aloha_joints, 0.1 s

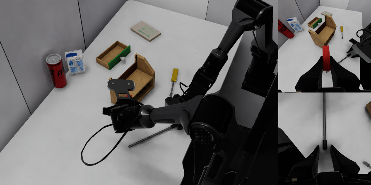R joints 65 115 -55 -22 15 29, 187 51 13, 22 32 -92, 82 -57 0, 28. L joints 1 89 -49 -59 50 105, 322 167 162, 29 -64 -71, -91 -42 0, 18. Camera -14 731 1023, 30 -57 -77, -89 -46 0
[0.024, 1.553, -0.861, -1.027, 0.866, 1.834, 0.18, 1.127, 2.001, -0.964, -0.384, 0.256, 0.498, 0.28]

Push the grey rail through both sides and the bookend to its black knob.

[0.024, 1.553, -0.861, -1.027, 0.866, 1.834, 0.04, 1.127, 2.006, -0.975, -0.384, 0.254, 0.499, 0.28]
